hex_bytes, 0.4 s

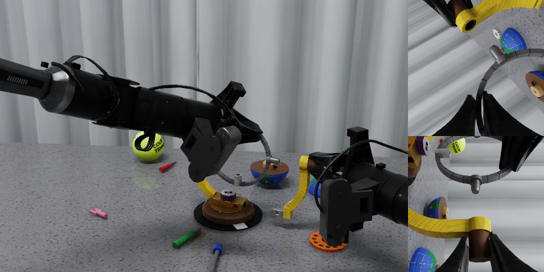R 172 275 679, -47 5 88, -4 -100 3, 17. L 75 236 719, 84 31 44, -46 84 28, 6. Camera 391, 0 32 95, 100 0 0

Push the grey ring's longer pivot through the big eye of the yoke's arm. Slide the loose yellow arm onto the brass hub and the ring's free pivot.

800800800800800800FFF7EC8107F3800800800FF0
